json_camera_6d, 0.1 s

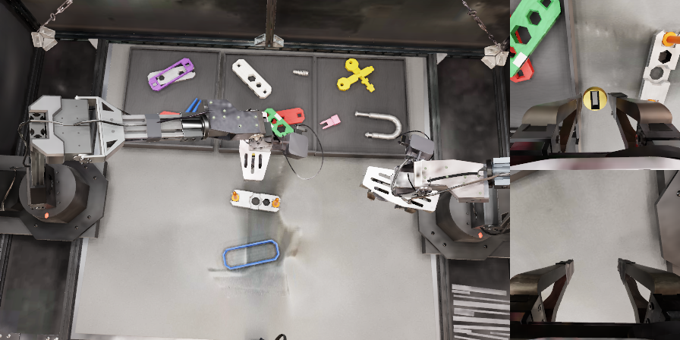R 284 66 971, -1 24 97, 93 35 -8, 49. L -7 -30 1029, -2 24 97, -5 97 -24, 27. Camera 1061, 0 -23 -97
{"right": {"position": [0.284, 0.066, 0.971], "rotation": [0.362, -0.904, 0.227, 0.932, 0.354, -0.080], "gripper": 0.049}, "left": {"position": [-0.007, -0.030, 1.029], "rotation": [0.998, 0.058, 0.009, -0.055, 0.970, -0.236], "gripper": 0.027}}

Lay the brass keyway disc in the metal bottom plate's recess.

{"right": {"position": [0.284, 0.066, 0.971], "rotation": [0.362, -0.904, 0.227, 0.932, 0.354, -0.079], "gripper": 0.049}, "left": {"position": [-0.005, 0.009, 1.014], "rotation": [0.995, 0.103, -0.012, -0.103, 0.966, -0.235], "gripper": 0.000}}
